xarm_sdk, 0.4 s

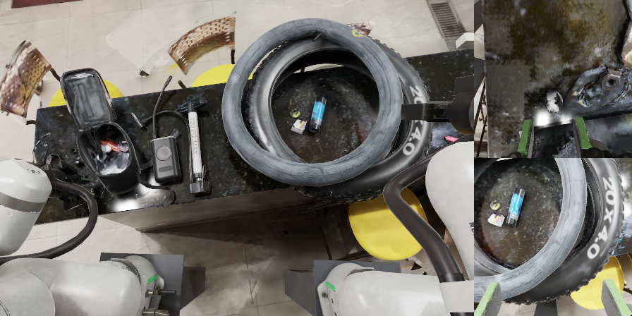R 350 -353 396, 46 -1 -89, 3 -100 2, 91. L 254 462 53, 13 -24 -96, 91 42 1, 42. Camera 65 -4 923, 32 3 -95, 3 -100 -2
right.set_servo_cartesian([349.5, -352.9, 395.7, 178.7, -27.5, 2.2])
right.set_gripper_position(850)
left.set_servo_cartesian([254.5, 462.1, 53.2, 179.2, 16.0, 114.8])
left.set_gripper_position(390)

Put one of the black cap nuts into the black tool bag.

left.set_servo_cartesian([255.8, 463.7, 31.0, 179.9, 14.9, 114.1])
